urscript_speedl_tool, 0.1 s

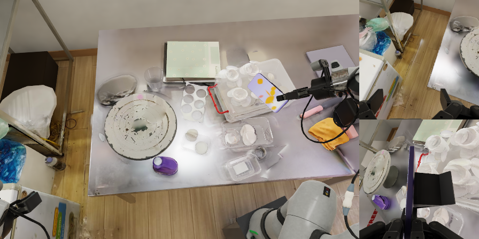R 378 839 457, -75 66 9, 62 64 46, 10. L -417 685 68, -19 87 46, 91 -2 41, 90. Camera 1100, 0 92 40, 100 0 0

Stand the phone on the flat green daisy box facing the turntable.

speedl(in_tool([0.075, -0.008, 0.056, 0.07, -0.07, -0.05]), a=5) # right
rq_move(254) # right
speedl(in_tool([0.000, 0.000, 0.000, 0.00, 0.00, 0.00]), a=5) # left
rq_move(0) # left
